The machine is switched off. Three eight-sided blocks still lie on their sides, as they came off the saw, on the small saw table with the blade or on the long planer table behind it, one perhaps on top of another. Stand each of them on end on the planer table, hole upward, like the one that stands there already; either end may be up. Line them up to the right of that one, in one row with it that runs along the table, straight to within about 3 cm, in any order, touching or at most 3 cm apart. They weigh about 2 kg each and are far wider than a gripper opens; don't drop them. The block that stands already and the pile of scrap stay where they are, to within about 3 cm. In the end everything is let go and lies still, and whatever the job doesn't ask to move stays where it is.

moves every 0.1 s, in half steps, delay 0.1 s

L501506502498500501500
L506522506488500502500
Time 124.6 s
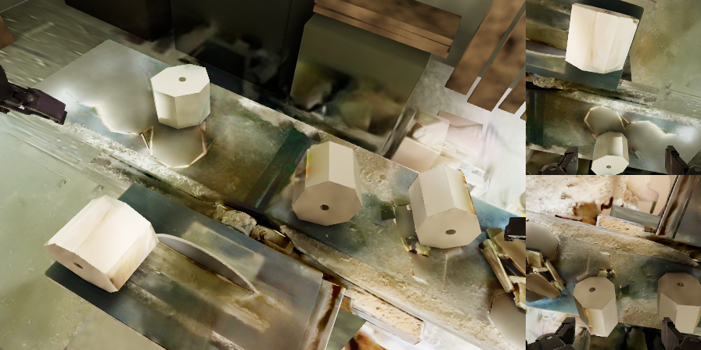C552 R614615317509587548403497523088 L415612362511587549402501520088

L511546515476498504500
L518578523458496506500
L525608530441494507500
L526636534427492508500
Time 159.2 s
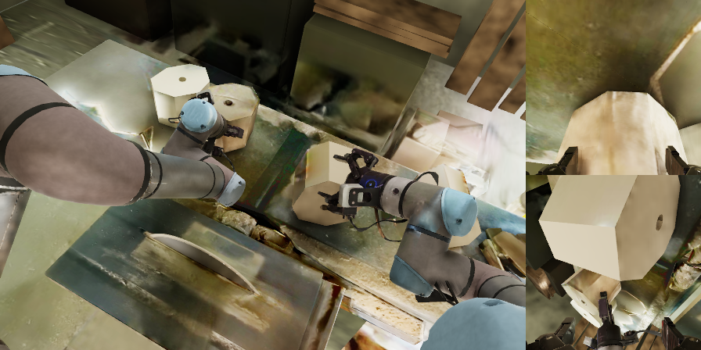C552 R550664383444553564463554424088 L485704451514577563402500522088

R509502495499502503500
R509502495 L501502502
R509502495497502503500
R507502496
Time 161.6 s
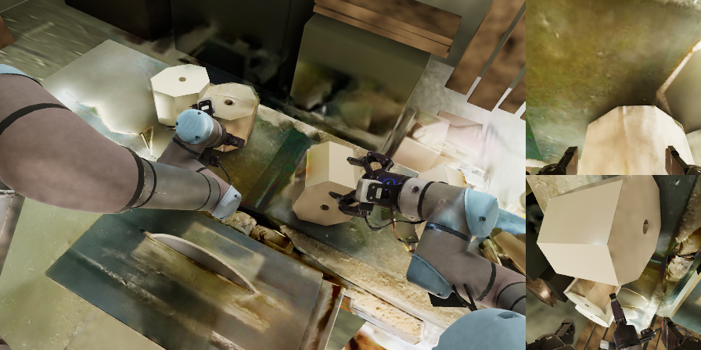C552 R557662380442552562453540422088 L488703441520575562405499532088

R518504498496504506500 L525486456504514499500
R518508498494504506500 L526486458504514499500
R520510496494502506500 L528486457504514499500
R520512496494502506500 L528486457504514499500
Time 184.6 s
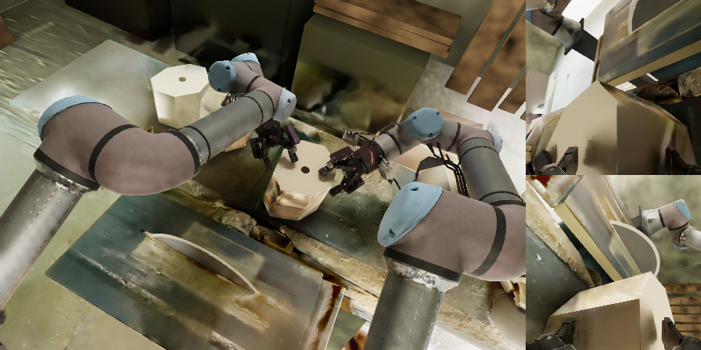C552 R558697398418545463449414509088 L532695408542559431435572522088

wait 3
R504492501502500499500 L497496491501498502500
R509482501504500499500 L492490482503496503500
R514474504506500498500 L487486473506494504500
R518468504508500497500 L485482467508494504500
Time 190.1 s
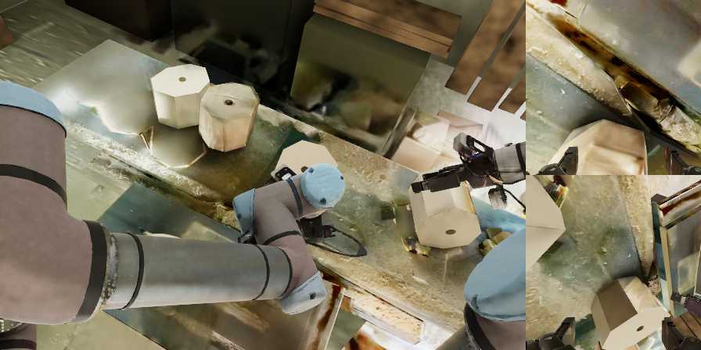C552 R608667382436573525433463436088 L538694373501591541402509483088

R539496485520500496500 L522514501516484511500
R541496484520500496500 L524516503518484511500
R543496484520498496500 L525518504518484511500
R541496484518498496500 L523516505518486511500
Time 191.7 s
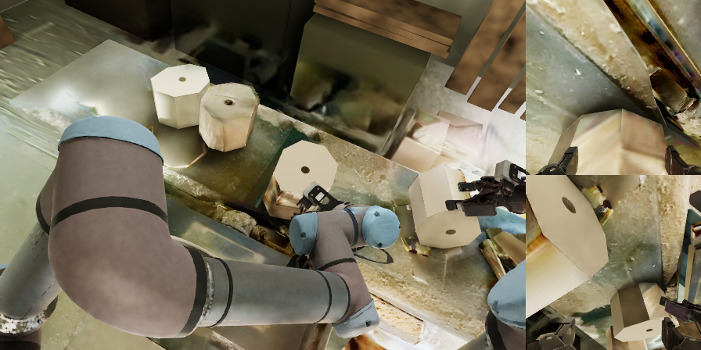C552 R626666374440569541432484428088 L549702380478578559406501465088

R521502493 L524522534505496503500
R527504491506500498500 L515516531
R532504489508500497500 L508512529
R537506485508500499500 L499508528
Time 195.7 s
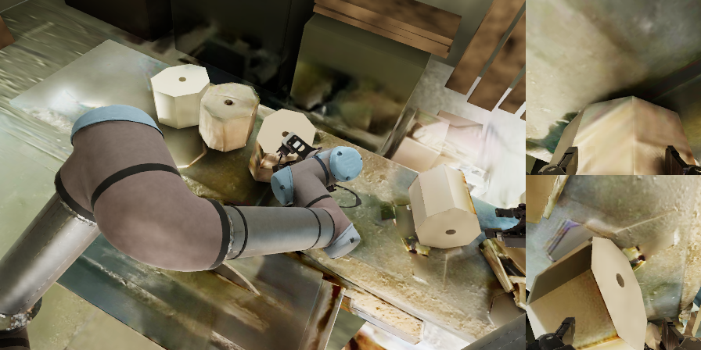C552 R657681367441567546432489428088 L537704423476576560407500463088

R511516503 L487504536
R512520504 L487504532
R513522506 L490504527
R513524506 L491504524
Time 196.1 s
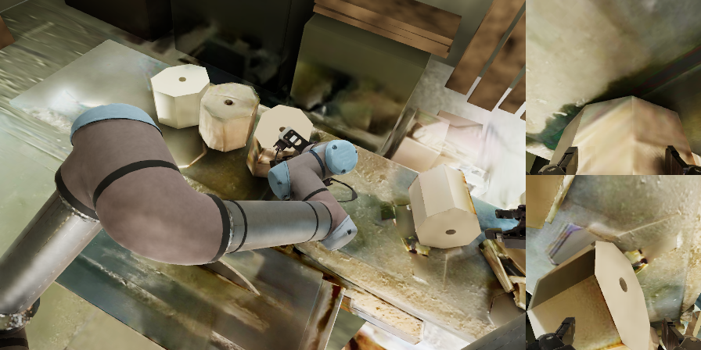C552 R658683367441567546432489428088 L535704427476576560407500463088

R511524507 L492504522
R511524507 L494504519
R511522507 L494504519
R508520506 L495504516
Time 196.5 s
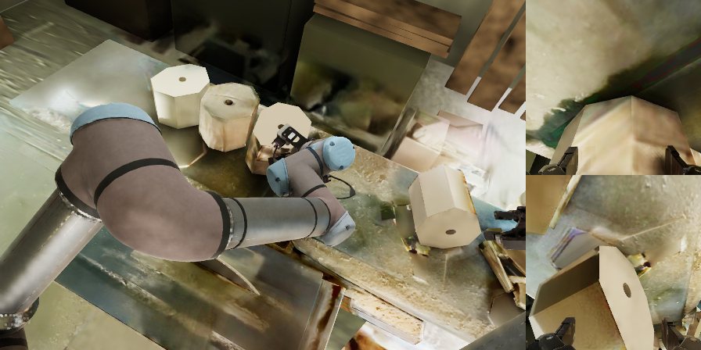C552 R659686368441567546432489428088 L534704429476576560407500463088

R508518506 L496504512
R506516506 L497504509
R506516506 L498504507
R506514506 L498504507
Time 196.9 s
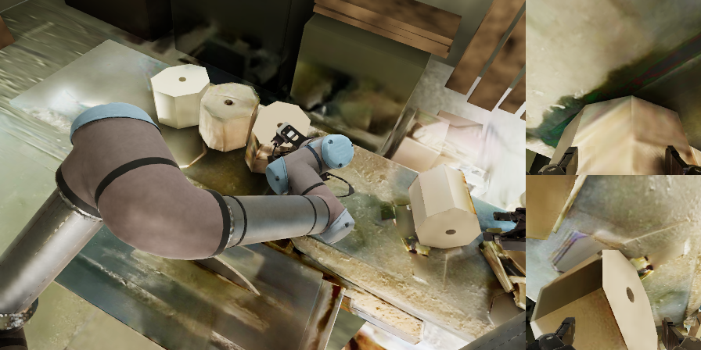C552 R660688368441567546432489428088 L534704430476576560407500463088

R504514507 L498504507
R504514505 L497504505
R502512506 L499502504
R502512506 L499502503
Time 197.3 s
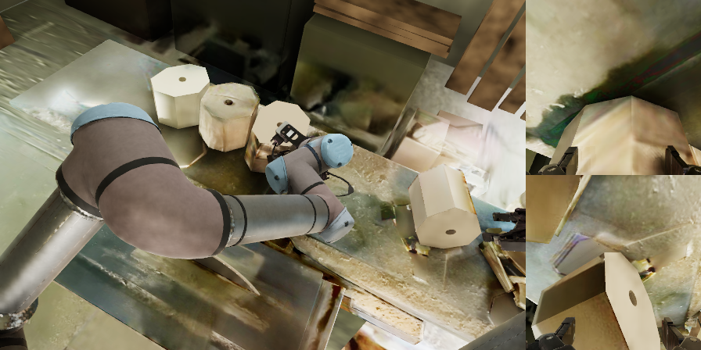C552 R660689369441567546432489428088 L534704431476576560407500463088

R502510506 L499502503
R502510506
R502510506 L499502503
R504510505 L499502503
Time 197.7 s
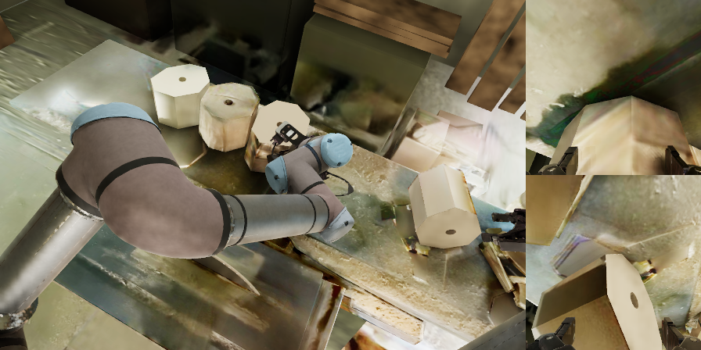C552 R660690369441567546432489428088 L534704431476576560407500463088

R504510505 L499502503
R504510505
R502510506 L499502503
R502510506
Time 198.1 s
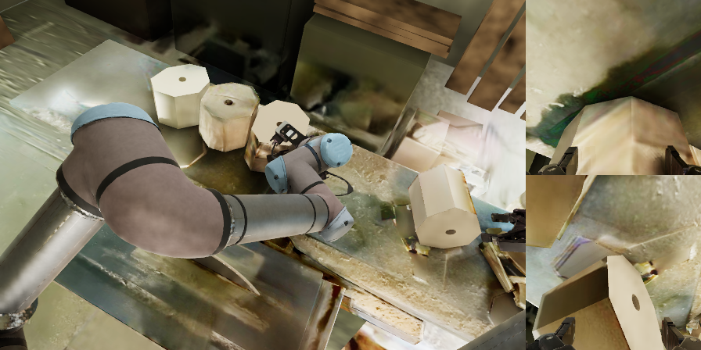C552 R661691369441567546432489428088 L534704432476576560407500463088

R502508506
R501506504
R501506504
R501504502
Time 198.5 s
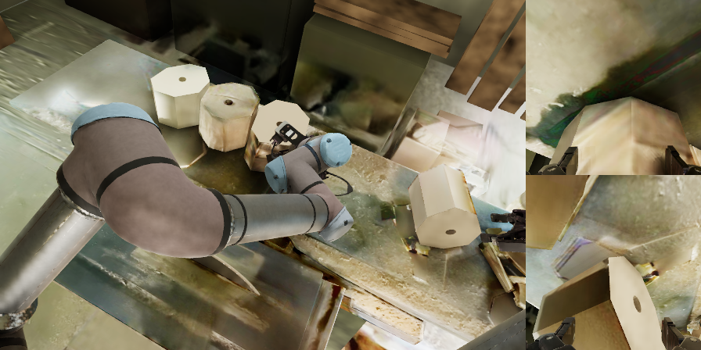C552 R661692370441567546432489428088 L533704432476576560407500463088

R501504502
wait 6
L508500497498502501500
L527502491497510499500
L557504481495520497500
L594506466494534496500
L631506450494550496500
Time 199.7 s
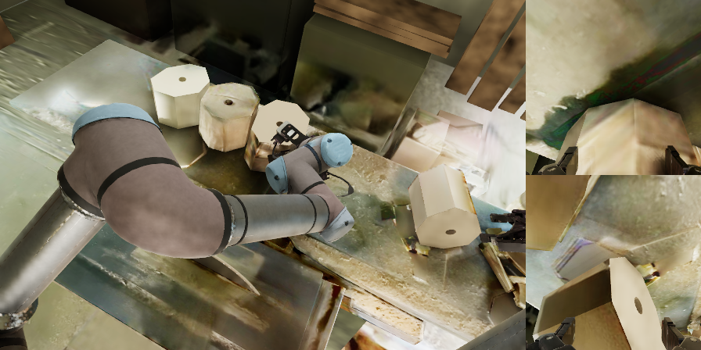C552 R661692370441567546432489428088 L537705431480577560405500468088

L665504432496564493500
L695500414497576492500
L718496396501588491500
L733488376506596492500
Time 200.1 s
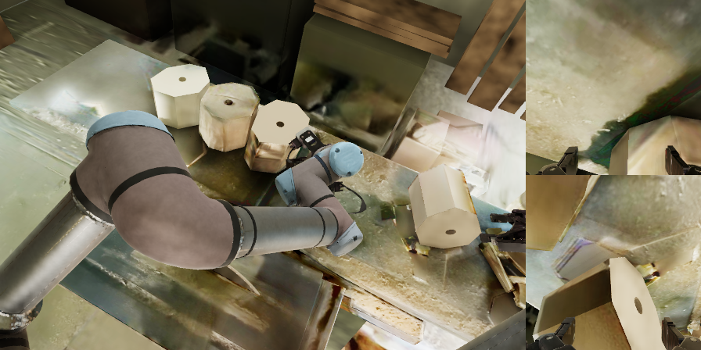C552 R661692370441567546432489428088 L557705423499579562400503494088

L682488399506576494500
L685480386511580494500
L687474372516584492500
L700464353522594491500
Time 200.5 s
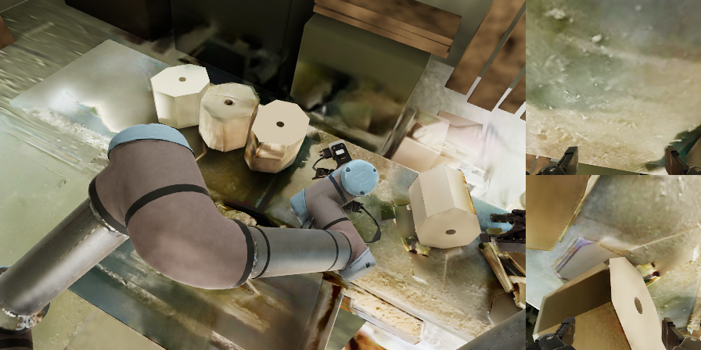C552 R661692370441567546432489428088 L581703410522576561404505529088

L704456335528598491500
L656464368523576492500
L647460365527574491500
L634456365528570491500
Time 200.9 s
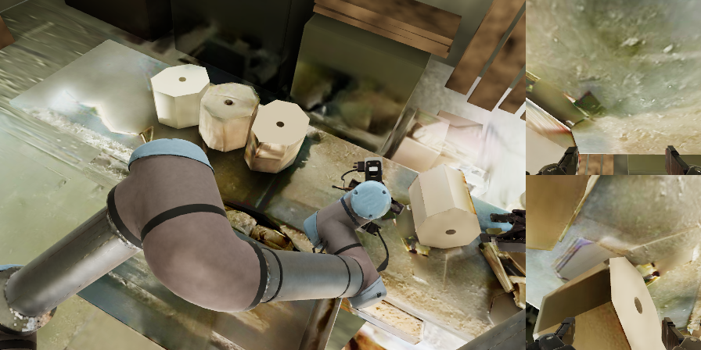C552 R661692370441567546432489428088 L603699392547569555422504562088

L626454361530570490500
L615454365530564490500
L594460382528554491500
L569468410523540492500
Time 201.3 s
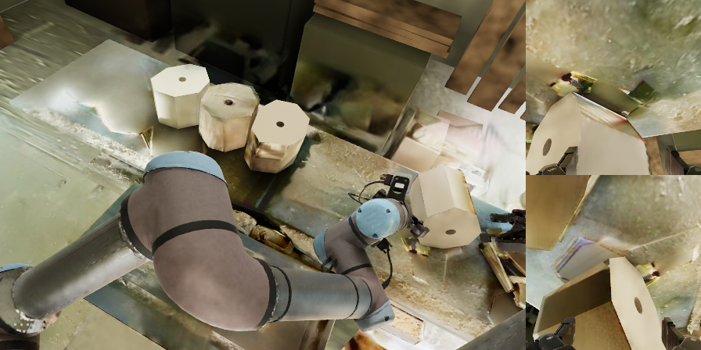C552 R661692370441567546432489428088 L618693377564561548442498581088

L545480439515526495500
L525488462508516497500
L514494478504508499500
L508498487
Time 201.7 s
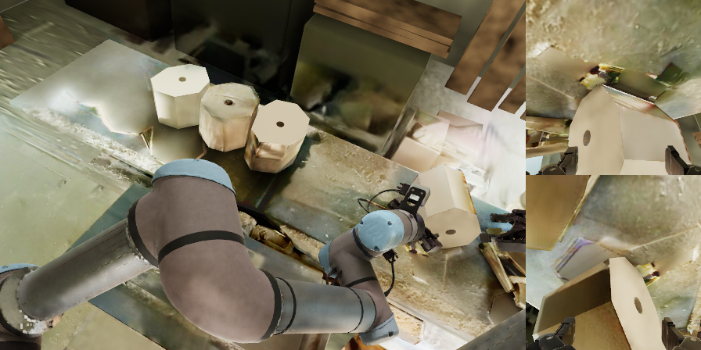C552 R661692370441567546432489428088 L623691370570557544450494587088

L506498492
L504500494
L503500495
hold
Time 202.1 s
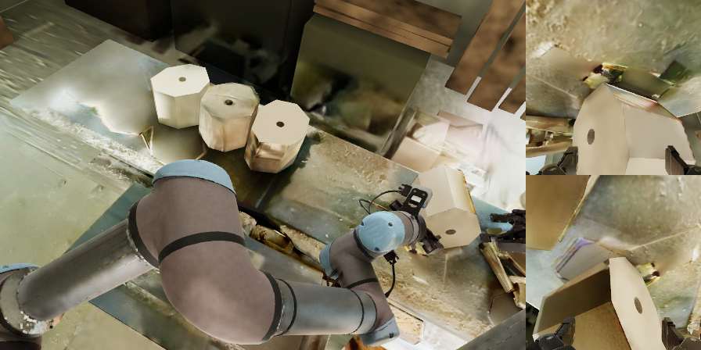C552 R661692370441567546432489428088 L623691369570556544451493587088

hold
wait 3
R499506504 L505508509
R501512508 L509516516
R502518512 L514524523
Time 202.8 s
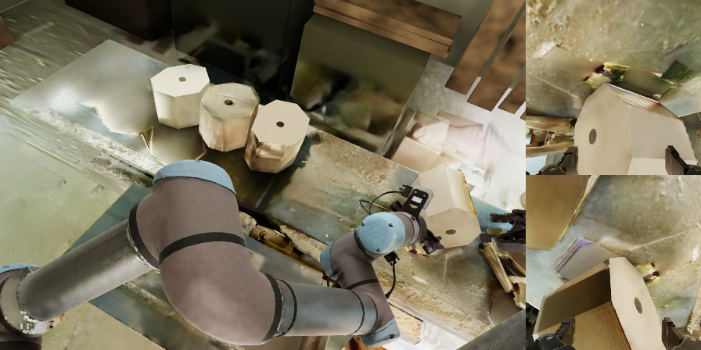C552 R661692370441567546432490428088 L624691369570556544451494587088

R501524516 L518528528
R502526518 L520532529
R503528520 L521534531
R503528520500498500500 L519534532
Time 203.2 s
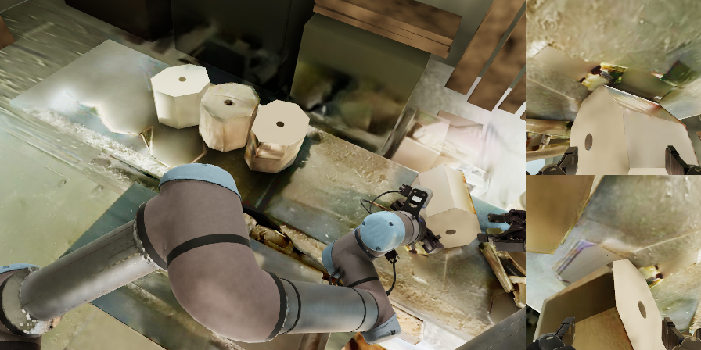C552 R661695372441567546432489428088 L626695372570556544451494587088

R501530521 L519534532
R500528519 L517532532
R501524516 L515526527
R501524516 L513526525
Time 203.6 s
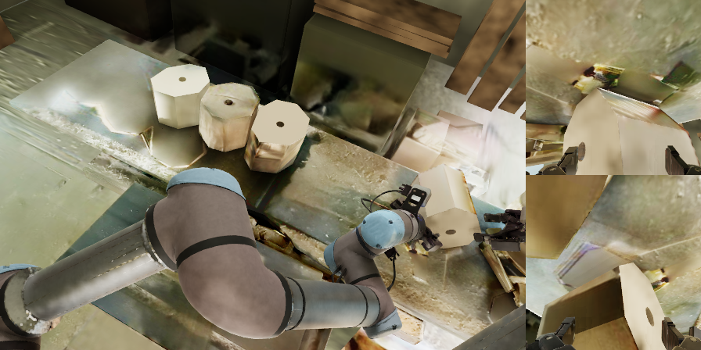C552 R661698374441567545432489427088 L628699376570556544451494587088

R501522515 L512524523
R499522515 L511524522
R499522515500498500500 L511522522
R499520515 L511520520
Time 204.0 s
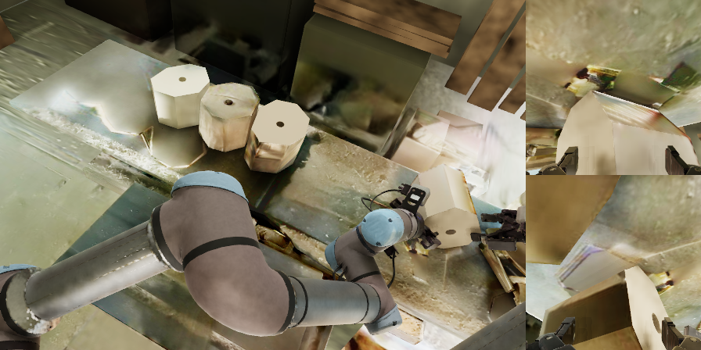C552 R661701375441567545432489427088 L630702378570556544451494587088

R500516513 L508516516
R499516511 L507514515
R497514509 L506514513
R497514509 L508512512
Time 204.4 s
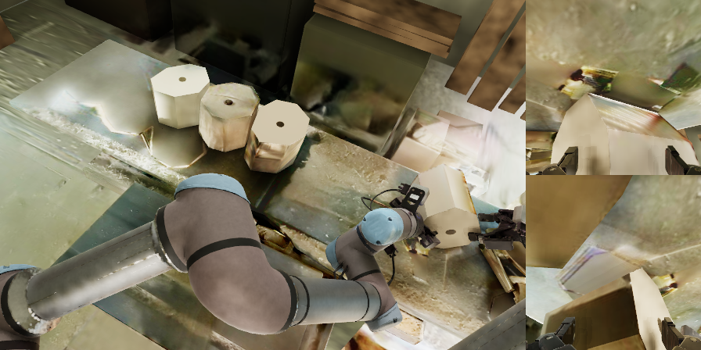C552 R661703376441567545433489427088 L631704380570556544451494587088

R495514510 L508512512
R495514510 L508512512
R494512508 L506510511
R494508506 L507508508
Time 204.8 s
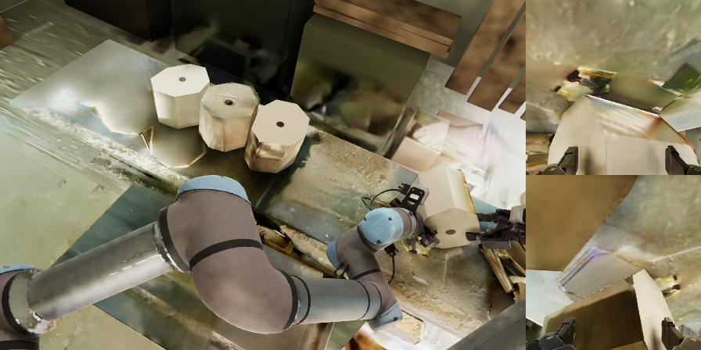C552 R661704377441567545433490426088 L632705381570556544451494587088

R491506505 L508504506
R491504503 L509502503
R491504503 L507502502
R490502501 L507500502
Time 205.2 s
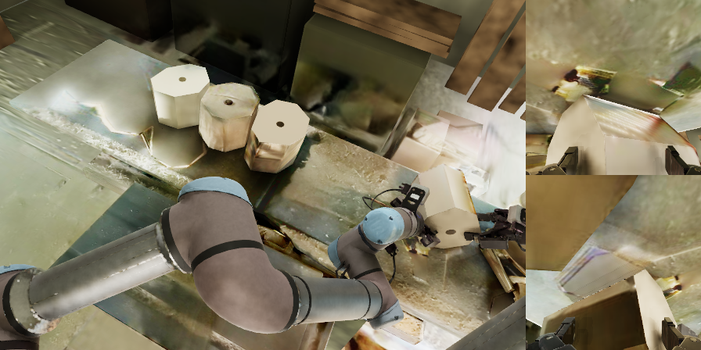C552 R660705378441567545433489426088 L633705381570556544451494587088

R492502501 L506500500
R492500501 L506500500
R492500503 L508500497
R492500503 L508500497
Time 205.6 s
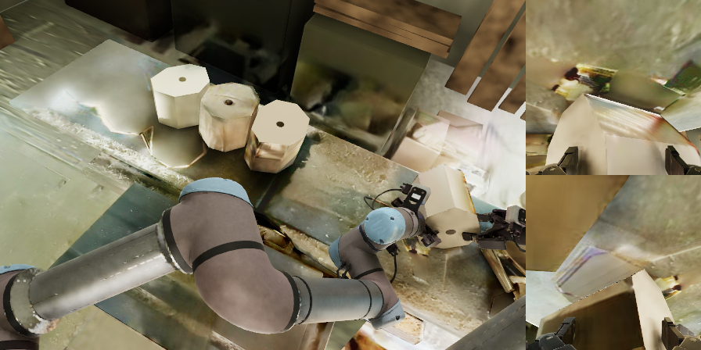C552 R659705378440567544433489427088 L633705381570556544451494587088

R492500503 L506500498
R492500503 L505500496
R492500503 L506498494
R492498503 L506498494
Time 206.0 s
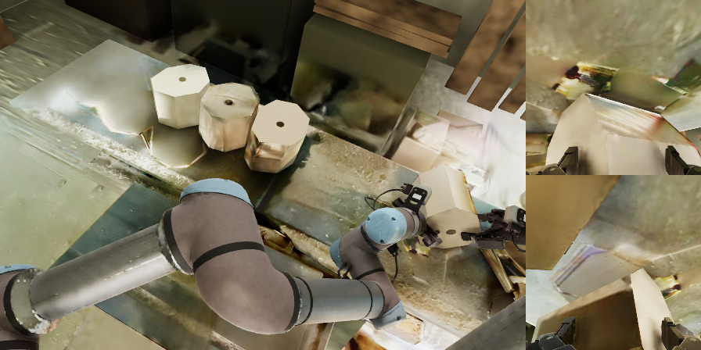C552 R659705378441567544433489427088 L634705381570556544451493587088

R492498503 L506498494
R491500503 L508498491
R491500503 L509498491
R491500503 L508498491
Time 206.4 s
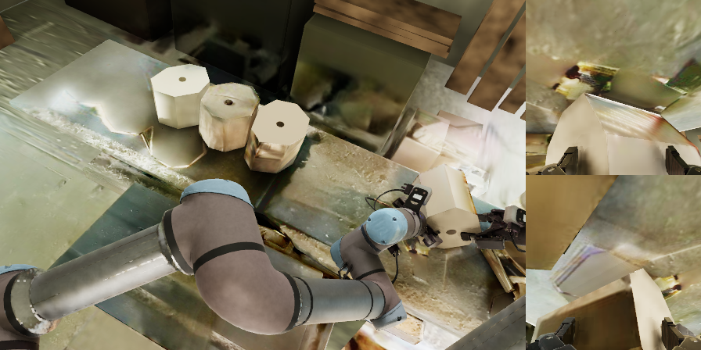C552 R659705378441567545433490427088 L634705382570556544451493587088

R491498503 L508498491
R491498503 L508498491
R491498503 L508498491
R491498503 L508498491
R491498503 L508498491
R491498503 L507498489
R491498503 L507498489
R491498503 L508498491
R491498503 L508498491
R491498503 L508498491
R491498503 L508498491
R491498503 L507498489
R489500504 L509496489
R487502504 L509496489
R485504505 L510496486
R485504505 L512496485
R485502505 L512492485
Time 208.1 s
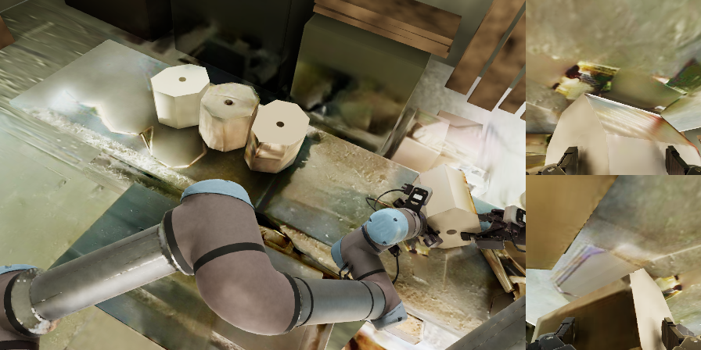C552 R659705378441567545432490427088 L634705382569557544450493586088

R485502507 L512488485
R485500505 L512488485
R485498507 L513484487
R485496507 L513480487
R485494507 L513478487
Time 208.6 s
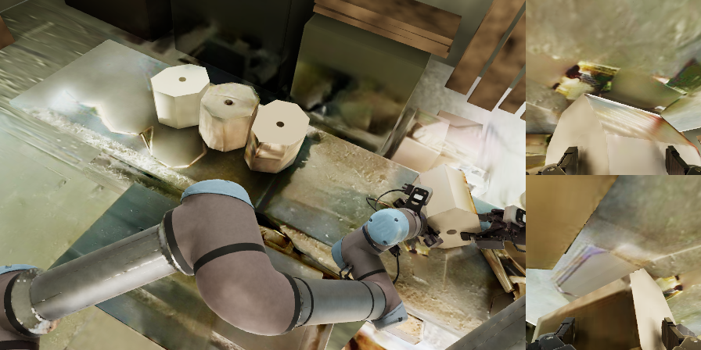C552 R659705378441567545432490427088 L634706381569557545450493586088

R485492507 L513474487
R485490507 L513472487
R485488505 L513470487
R485484505 L513464487
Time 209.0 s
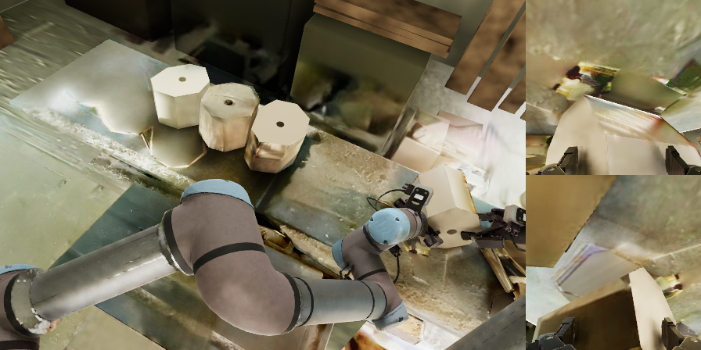C552 R659705378441567545432490427088 L634705381569558544450493586088

R485480505 L513460487
R485482505 L513464487
R485486505 L513470487
R485488505 L513474489
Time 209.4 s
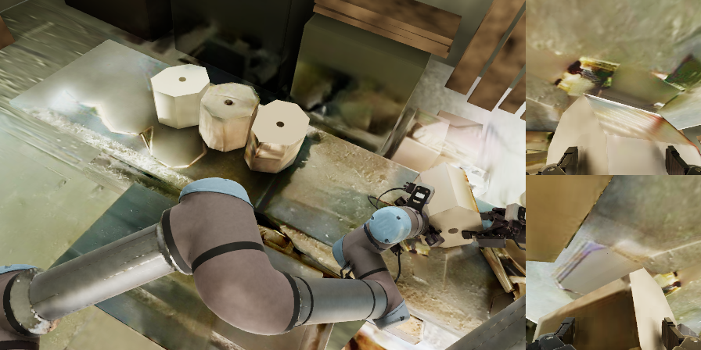C552 R659703378441567545432490427088 L634703381569557544450493586088

R485492505 L513478489
R487494504 L513478489
R485496505 L513478489
R485496505 L513478489
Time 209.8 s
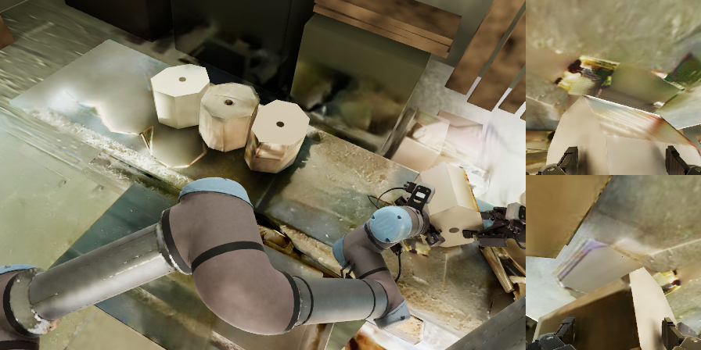C552 R659703378441567545433490427088 L634703381569558544450493586088

R485498505 L513478489
R485498505 L513478489
R485498505 L513480489
R485498505 L513480489
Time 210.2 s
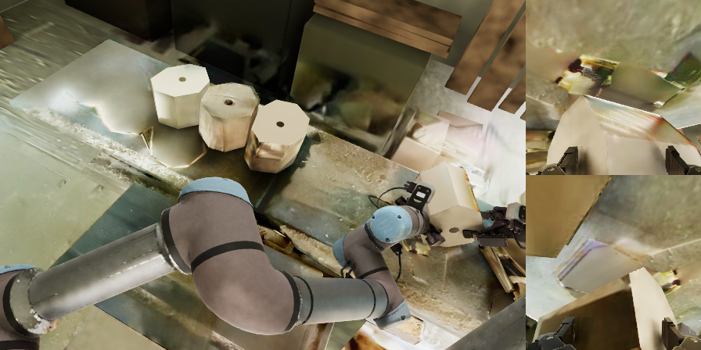C552 R659703378441567545432490427088 L634703381569558544450493586088

R485498505 L513480489
R487496504 L513480489
R487496504 L513480489
R487498504 L513480489
R485498505 L513480489
R478492505 L507476489
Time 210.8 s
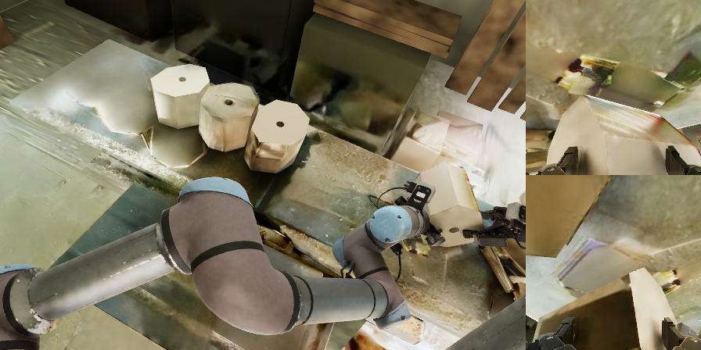C552 R659703378441567545433490427088 L634703381569557544450493586088

R472488505 L501470489
R461486504 L488468489
R451484504 L477466489
R449486504 L478468491
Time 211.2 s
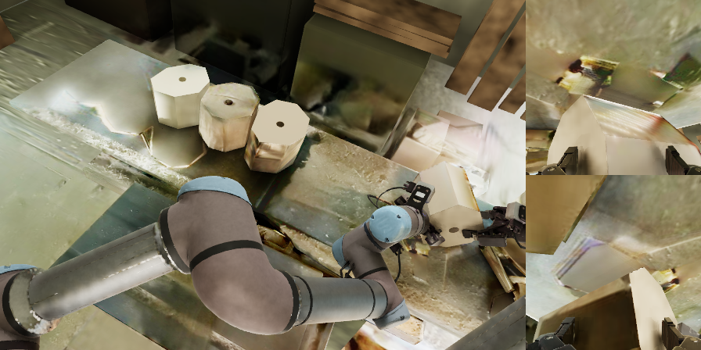C552 R657702378441567545433490427088 L633702381569558544450493587088

R444484502497498503500 L472470492497504499500
R440482503493500504500 L470468491493504498500
R437482502489500506500 L467468490487506500500
R441484501489500506500 L472468491487504500500
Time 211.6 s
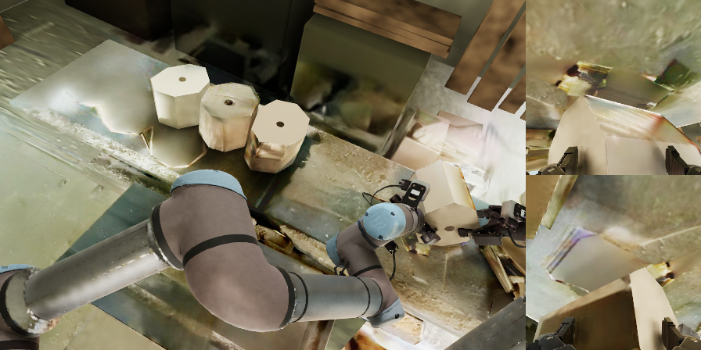C552 R653701378441568544433488427088 L628700380569559543451494587088

R439482499487500506500 L470468491485504501500
R439480499485502507500 L467468490484504501500
R436480498481502506500 L465468491482504502500
R437478500481502506500 L465466491482504502500
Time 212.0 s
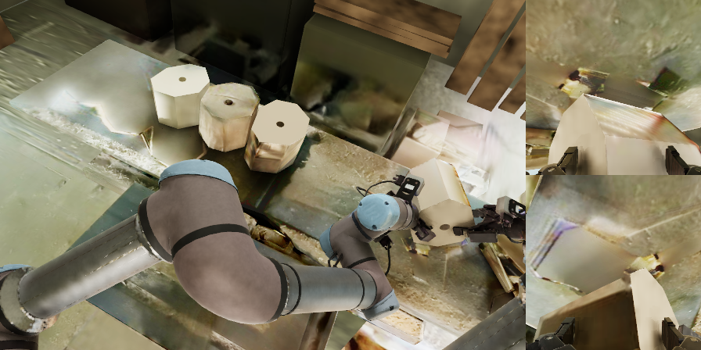C552 R648699377440569540432482429088 L624699380568562538452499588088

R434476499481502506500 L463466491482504502500
R434478499479502507500 L463468491480506503500
R434478499479502507500 L463466491480506503500
R435476501479502507500 L465466491480506503500
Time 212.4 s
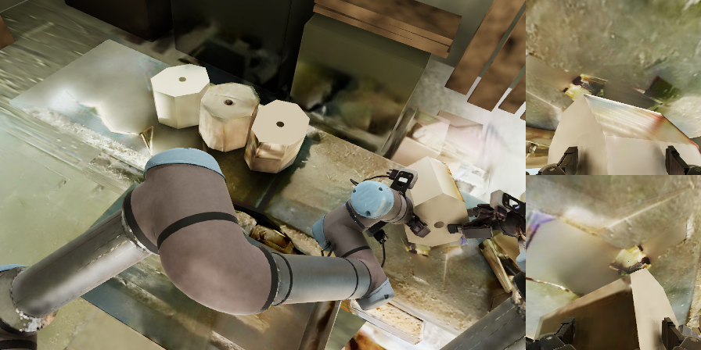C552 R643698377439571535432475431088 L618697380567567532453505588088

R435474501479502507500 L464464493480506503500
R435474501479502507500 L463466491480506503500
R435476501479502507500 L463466491478506503500
R435476501479502507500 L465466491478506503500
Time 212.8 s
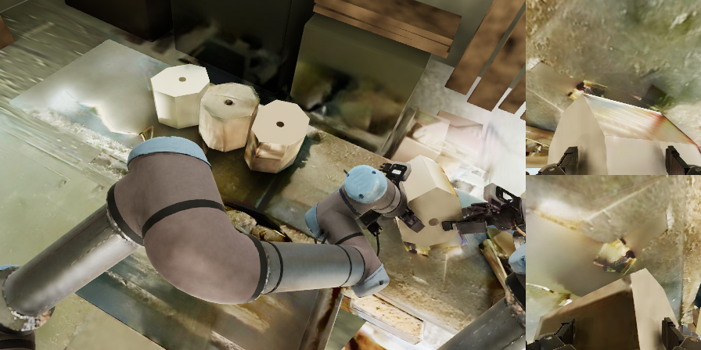C552 R638696376437572529432467435088 L613694380566571525454512588088

R433474501479502507500 L464466493478504503500
R433474501477502508500 L464466493478504503500
R433474501477502508500 L463466491478506503500
R433474501477502508500 L464468493478506503500
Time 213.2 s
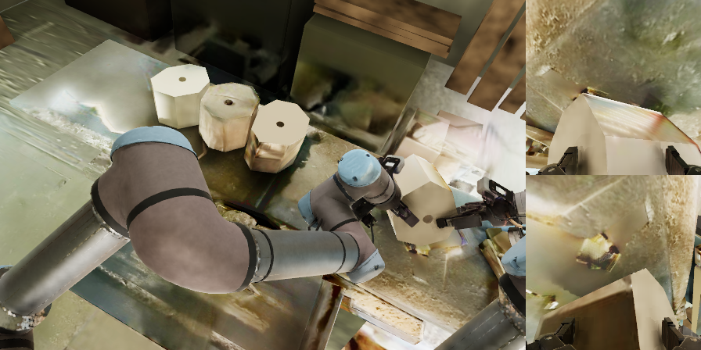C552 R633694376436573524432459439088 L608692380565574517455519587088

R433474501477502508500 L464468493478506503500
R433476501477502508500 L464470493476506504500
R433476501477504508500 L461470492476506504500
R432478504477504508500 L462470494476504504500
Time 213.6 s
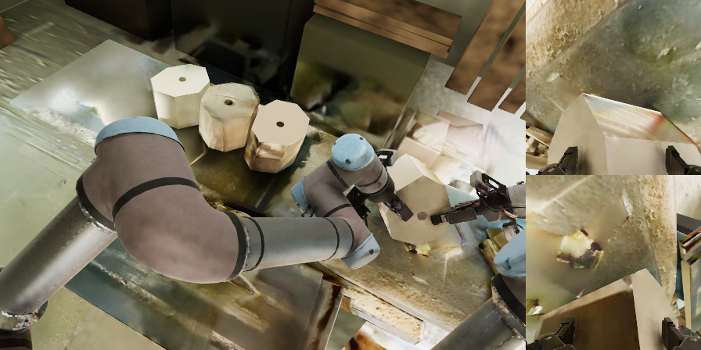C552 R627692375434573517432452445088 L603690380563577509456526586088

R432478504475504508500 L463470496476504504500
R432476504475504508500 L463470496474506504500
R434478503475502508500 L462470494474506504500
R434480503475502508500 L465470497476506504500
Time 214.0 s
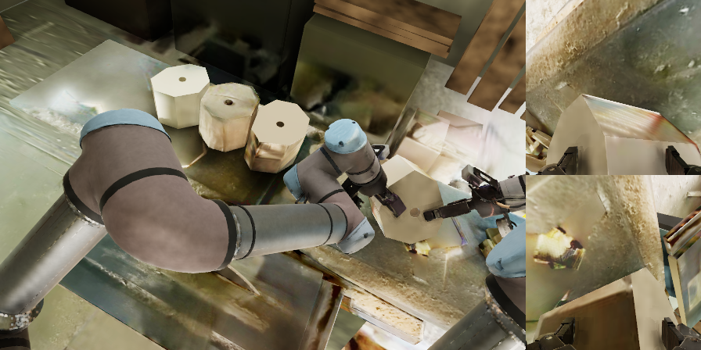C552 R622690375432573511432445451088 L597689380560580500456534583088

R432482504475502508500 L463470497476506504500
R434484503473504509500 L465470497474506504500
R432484504473504509500 L463472497473506503500
R434484505473504509500 L465472497473506503500
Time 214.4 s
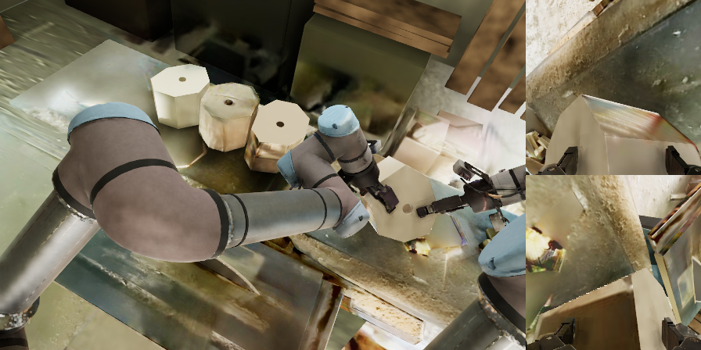C552 R616689374430572505433438459088 L592688380558581490456541580088

R432486506473504509500 L463472497473506503500
R432488506472504509500 L463474497473506503500
R432488506472504509500 L461474498472506503500
R432488506473504509500 L464476499474506504500
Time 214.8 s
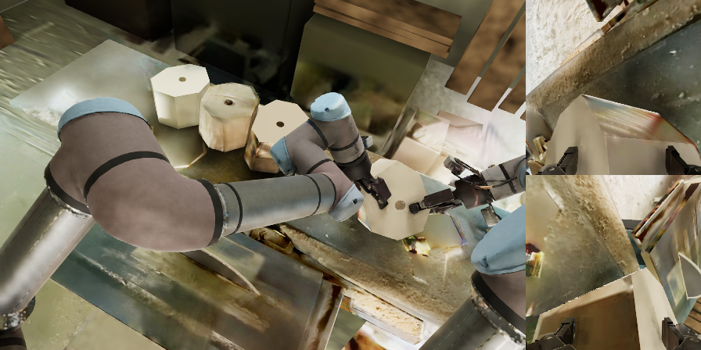C552 R610688374428570498435432468088 L586687381555581480456549575088

R432488506472504509500 L464478499474506504500
R432490506472504509500 L464482499472506505500
R433492508470504510500 L464486499472506503500
R435492507473504509500 L466488499472506505500
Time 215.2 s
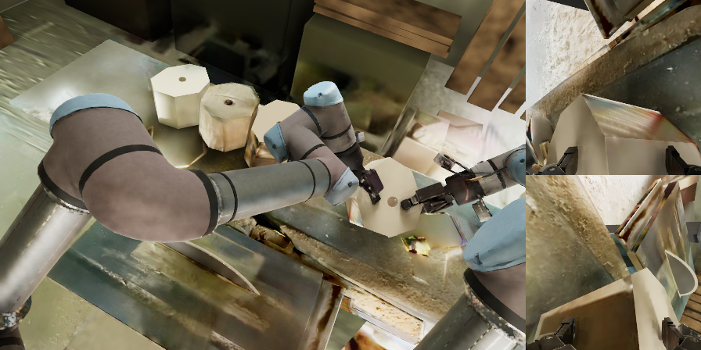C552 R605687374426567491436426477088 L581685381552580469455556570088

R434494509472504509500 L465490501472506505500
R435494509472504509500 L465490501472506505500
R434496509472504509500 L463492502470506504500
R438496510473504509500 L466492501473506503500
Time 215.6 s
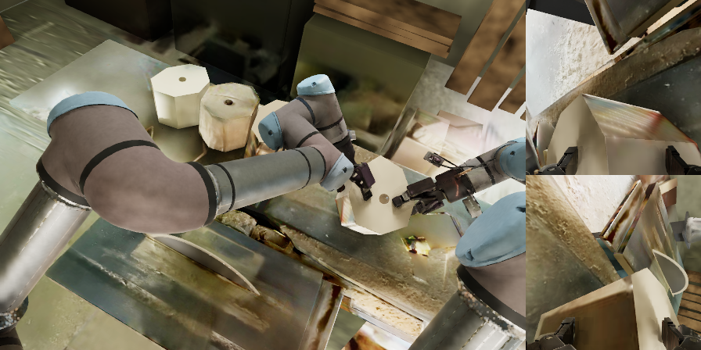C552 R599687374424563485439422487088 L576686382549577459455562564088

R436496511473504509500 L465494503472504503500
R436498511472504509500 L465496503472506503500
R436500511470504510500 L465498503470506506500
R440500509473504509500 L469496502472506505500
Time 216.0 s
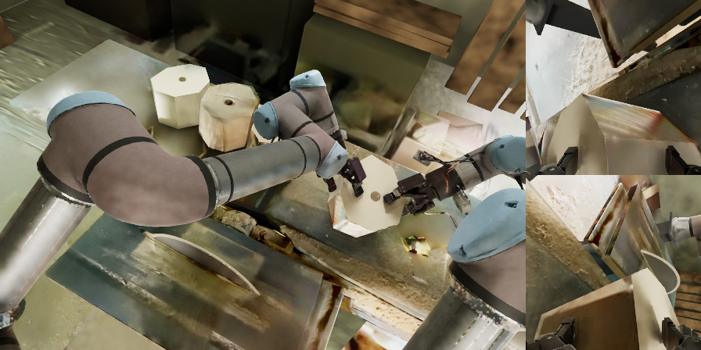C552 R594687375421558479441419498088 L570686383546573450454568557088

R439500512473504509500 L468498504472504505500
R439502512472506509500 L467500503472504505500
R439504512470506510500 L467502503470504504500
R443504513473506509500 L472500503474504504500
